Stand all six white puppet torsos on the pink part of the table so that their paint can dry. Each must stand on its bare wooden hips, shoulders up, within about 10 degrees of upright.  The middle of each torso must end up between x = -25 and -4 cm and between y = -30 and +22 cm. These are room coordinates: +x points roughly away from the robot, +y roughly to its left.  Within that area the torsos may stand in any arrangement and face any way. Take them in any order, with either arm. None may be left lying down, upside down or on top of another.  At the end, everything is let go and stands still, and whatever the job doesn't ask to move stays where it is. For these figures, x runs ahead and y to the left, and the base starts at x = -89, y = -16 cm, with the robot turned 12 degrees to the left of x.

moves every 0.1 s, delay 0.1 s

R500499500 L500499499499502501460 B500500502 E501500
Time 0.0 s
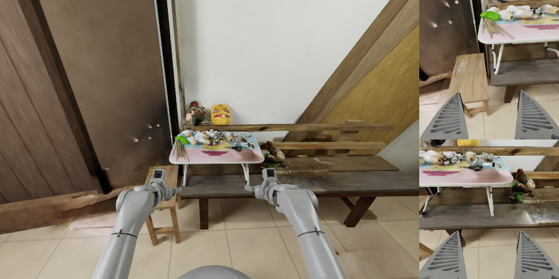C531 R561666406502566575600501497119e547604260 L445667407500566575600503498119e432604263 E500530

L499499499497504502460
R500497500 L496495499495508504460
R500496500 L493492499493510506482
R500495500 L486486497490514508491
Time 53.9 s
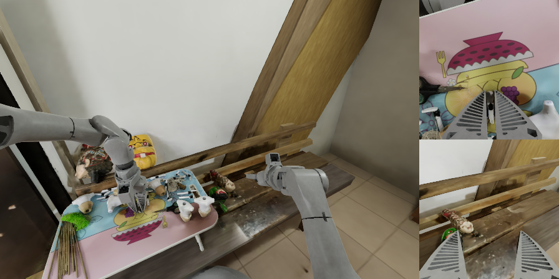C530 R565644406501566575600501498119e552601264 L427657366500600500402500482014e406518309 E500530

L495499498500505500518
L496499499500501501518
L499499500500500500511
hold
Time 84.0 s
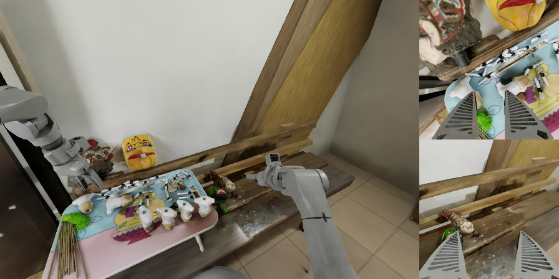C530 R565644406501566576600501498119e552601264 L379634376506598519600494497060e389521289 E500530

L481507496498479502500
L481505498499478501500
L479512492498476500500
L478515492498474499500
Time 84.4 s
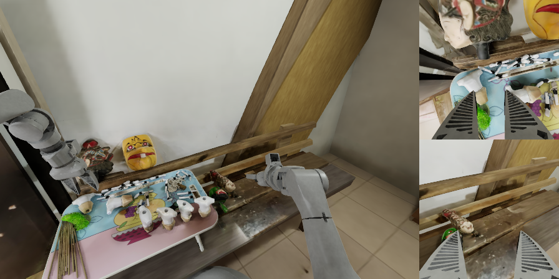C530 R565644406501566576600501498119e552601264 L373636375500598518596495528060e390523291 E500530

L479516492499475499500
L482515492499478498500
L486514492499482498500e500502500
L491511495499486499500e500500501
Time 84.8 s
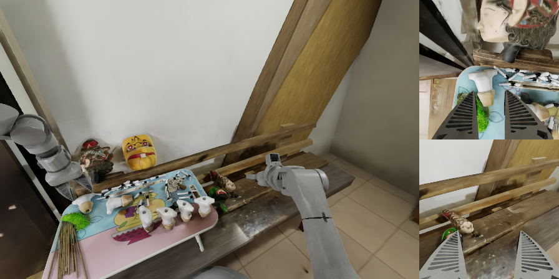C530 R565644406501566576600501498119e552601264 L367642373497599516581493558060e390526291 E500530

L493501502501491500500
L497502500500495500500
L499504497
L499503497
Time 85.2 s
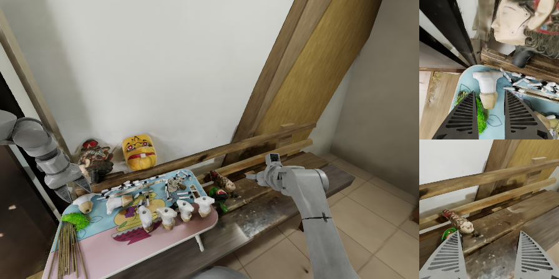C530 R565644406501566576600501498119e552601264 L365643373496599516574492567060e390526291 E500530

L500503497
L500503497
L500503497
L500502498
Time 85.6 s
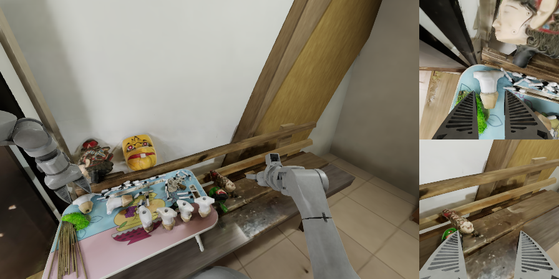C530 R565644406501566576600501498119e552601264 L365643373496599516574492567060e390527291 E500530

hold
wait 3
L500504500
L500508500
L499507500
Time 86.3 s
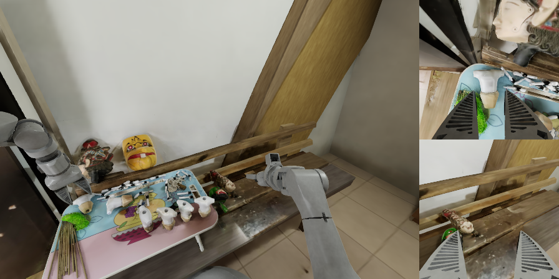C530 R565644406501566576600501498119e552601264 L365645372496599516574492567060e390527291 E500530

L498507501e505500508
L498508501e506500510
L498504507
L498505506
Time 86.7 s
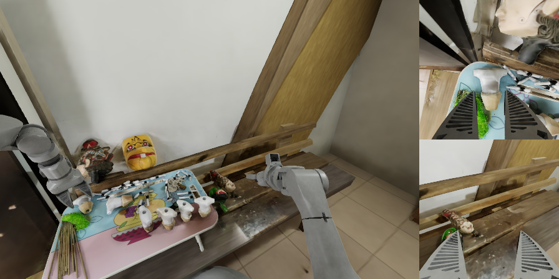C530 R565644406501566576600501498119e552601264 L365648372496599515574493567060e391528293 E500530

L499508504
L499509502
L499510501
L499510501
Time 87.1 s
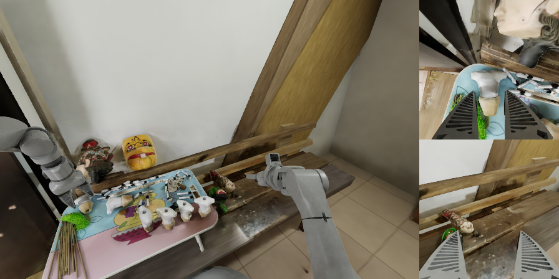C530 R565644406501566576600501498119e552601264 L365651373496599516574492567060e393529295 E500530

L499509501
L500507500
L500505500
L500505499e506502508
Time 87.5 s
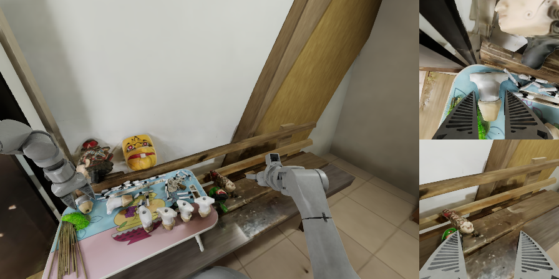C530 R565644406501566576600501498119e552601264 L364654374496599516574492567060e395530298 E500530

L500503499499500500495
L500496507501500500495
L501497504500500500493
L500499501500501500493
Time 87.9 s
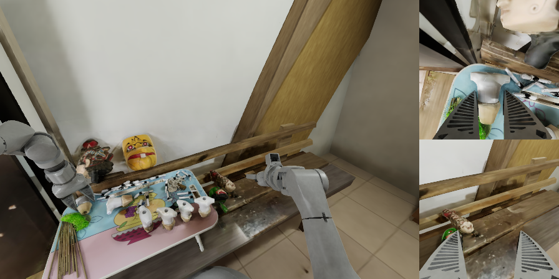C530 R565644406501566576600501498119e552601264 L364656374496599515574493567053e397530300 E500530

L500499501500501500493e499502498
L500499500500500500493
L500506493498500500493
L500501499500500500493
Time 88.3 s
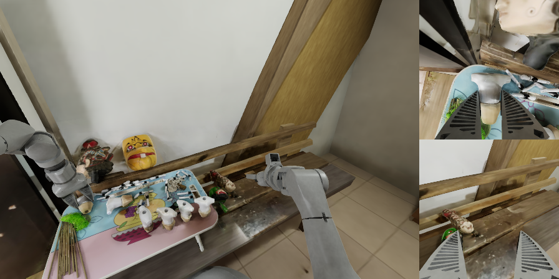C530 R565644406501566576600501498119e552601264 L364655374496599515574493567045e397531300 E500530

L500500500500500500495
L500500500500500500495
L500500500500500500507
hold
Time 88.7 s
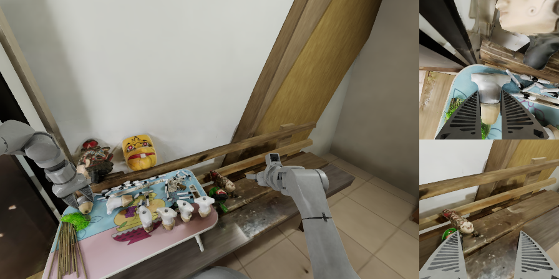C530 R565644406501566576600501498119e552601264 L364656374496599515574493567044e397531300 E500530

hold
hold
L500494500
L500489499
L500477501501501500500
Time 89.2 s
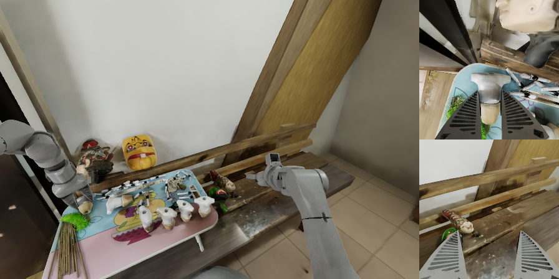C530 R565644406501566576600501498119e552601264 L365655373496599514574494567044e396530298 E500530

L499468502501502500500
L505464502506510497500
L514464501510518493500
L517470494511521493500
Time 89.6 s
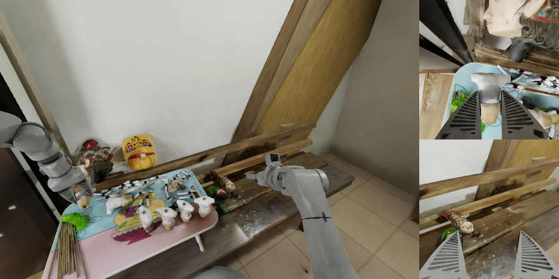C530 R565644406501566576600501498119e552601264 L368645373502598519580487559044e390526291 E500530

L521475493512520492500
L521483491512519492500
L518487490512517493500
L512489493511512495500
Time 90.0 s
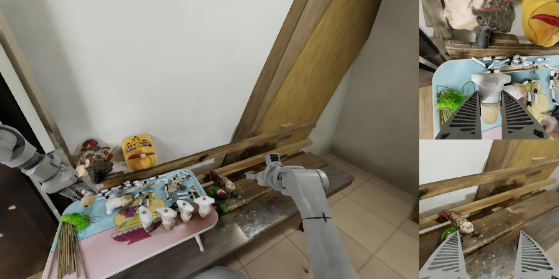C530 R565644406501566576600501498119e552601264 L382637369525591532590466527044e383522276 E500530

L506490496509508497500
L503492498508507497500
L504492500509507497500
L504499494508506498500
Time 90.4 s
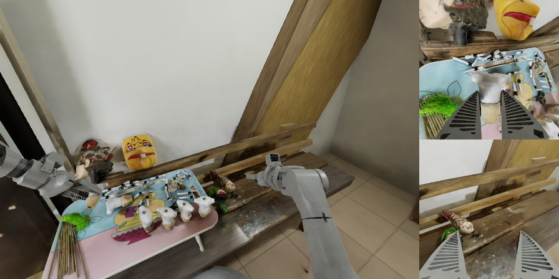C530 R565644406501566576600501498119e552601264 L387633369536585539589457513044e381521269 E500530

L504511483506506498500e499521473
L508514477507507497500e498520471
L511514476508507496500e498517470
L514513475509508495500e498514470
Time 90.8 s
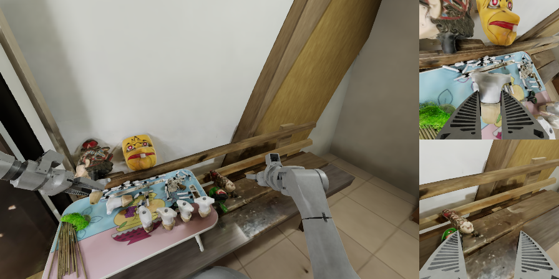C530 R565644406501566576600501498119e552601264 L390630369542579545588452503044e380526263 E500530

L515512474510508494500e498514469
L517512473512507493500e496521461
L517513472513505493500e495531454
L523514466520501493500e497548426
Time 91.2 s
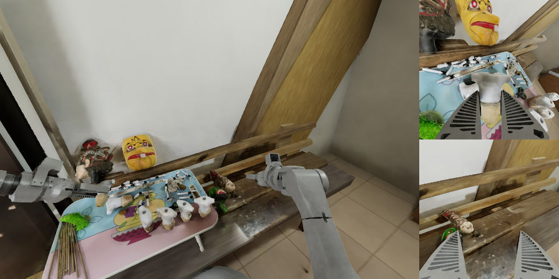C530 R565644406501566576600501498119e552601264 L400629365555564554581444483044e380536248 E500530

L527516462524497492500
L525515462525490496500
L519505471527484500500
L513502474526481504500
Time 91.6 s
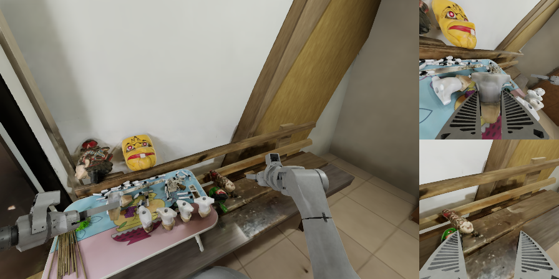C530 R565644406501566576600501498119e552601264 L414634354555539574578445470044e384554222 E500530

L506502476525479508500
L501500477523477512500e567544445
L496501477522476514500e574543459
L493504477520475515500
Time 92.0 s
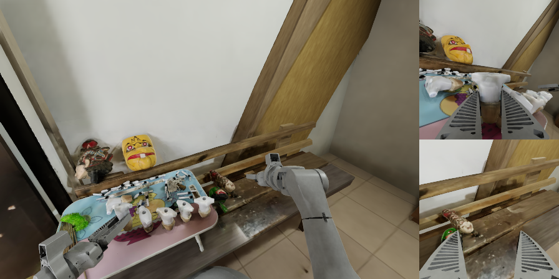C530 R565644406501566576600501498119e552601264 L426636345532513594589462475044e406573199 E500530

L490510477518475517500
L487513480514479516500
L486516483510482514500
L485516488506486511500
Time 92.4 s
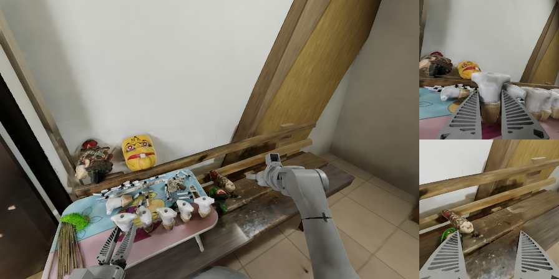C530 R565644406501566576600501498119e552601264 L429639338504491600598483494044e432589197 E500530

L485515492503490509500
L483512493500493507500
L484510493499495505500
L484508492498497504500
